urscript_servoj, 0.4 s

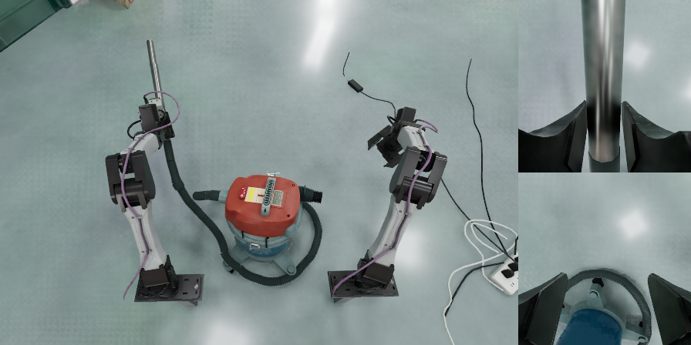R joints -21 130 104 -40 2 36, 481 -475 360, 37 -17 -91, -80 -57 -21, 86. L joints 8 129 96 -2 -2 -2, 599 401 404, 81 14 -57, 19 -98 2, 35. Camera -155 14 1260, 53 0 -85, -2 -100 -1
servoj([-0.3601, 2.2695, 1.8066, -0.6915, 0.0366, 0.6227]) # right
rq_move(4) # right
servoj([0.1475, 2.2529, 1.6799, -0.0297, -0.0267, -0.0359]) # left
rq_move(153) # left

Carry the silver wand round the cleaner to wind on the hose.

servoj([-0.1594, 2.1209, 1.7010, -0.5519, 0.0923, 0.8485]) # right
rq_move(0) # right
servoj([-0.0418, 2.4984, 1.8277, 0.2510, 0.0274, 0.2596]) # left
rq_move(255) # left
